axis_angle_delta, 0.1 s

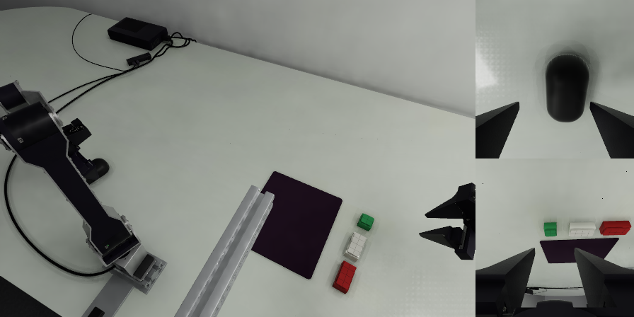R 337 -275 128, 6 56 -82, -99 12 0, 52. L 150 563 53, 19 -10 -98, 29 96 -4, 88. Camera -106 -38 718, 56 28 -78, 45 -89 0

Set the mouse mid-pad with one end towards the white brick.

right position: 0.0 0.0 0.0; gripper: 5.4
left position: -0.1 1.1 0.4; rotation: 0.98 -0.06 0.21 2.1
